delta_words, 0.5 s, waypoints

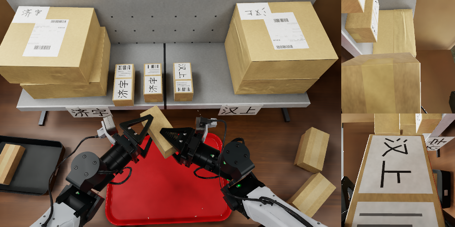R -9 542 209, -89 2 46, 1 100 -4, 60. L -50 528 231, 67 -1 74, 0 -100 -1, 93. Camera 784, 1 89 46, 100 -1 0

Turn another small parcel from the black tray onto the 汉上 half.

R right 29 up 87 away 25 tipaway 8 cw 10 tipright 12 close 40 L left 108 down 26 near 41 tipaway 1 ccw 12 tipleft 25 open 1
